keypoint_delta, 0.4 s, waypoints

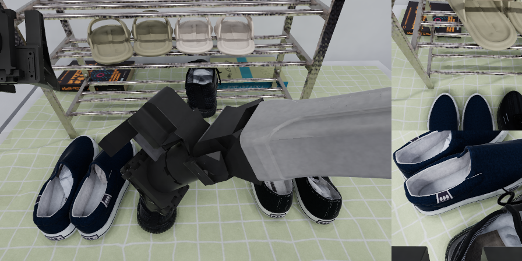R -79 399 214, -61 76 21, 45 11 89, 12. L -274 219 328, 0 68 74, 100 -3 2, 73. Camera 484, -1 70 72, 100 1 0

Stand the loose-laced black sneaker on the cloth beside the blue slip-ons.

R506500495506501521497497500 L500500500
